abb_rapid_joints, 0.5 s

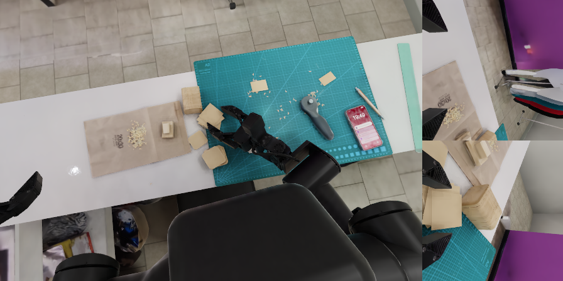R joints 22 -25 19 -144 -7 45 12, 361 -30 31, 67 58 -47, 65 -76 0, 66. L joints 26 24 76 -152 8 74 -86, 265 446 223, 76 -29 -58, -36 -93 -1, 103. Camera 159 20 719, 18 -3 -98, -17 -99 0
T_ROB_R: MoveAbsJ [22.2,-24.7,18.9,-143.6,-6.8,44.6,12.2], vmax, fine, tool0;
T_ROB_R: g_MoveTo 66.3;
T_ROB_L: MoveAbsJ [26.0,24.4,76.0,-152.2,7.6,74.0,-86.3], vmax, fine, tool0;
T_ROB_L: g_MoveTo 103.0;

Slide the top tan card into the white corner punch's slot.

T_ROB_R: MoveAbsJ [22.2,-24.7,19.1,-143.5,-6.7,44.4,12.1], vmax, fine, tool0;
T_ROB_R: g_MoveTo 54.1;
